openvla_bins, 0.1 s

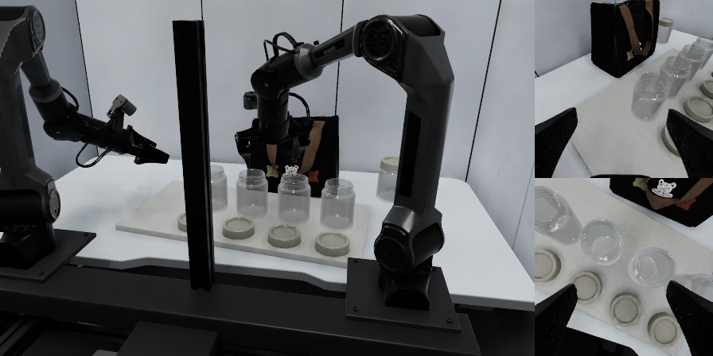R 7 -43 926, -6 63 77, 98 -13 18, 96. L -261 -63 1026, 78 25 57, 49 31 -81, 99. Camera 487, 1 -93 -38

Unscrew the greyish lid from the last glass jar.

137 126 132 128 131 129 245 128 128 128 128 128 128 254
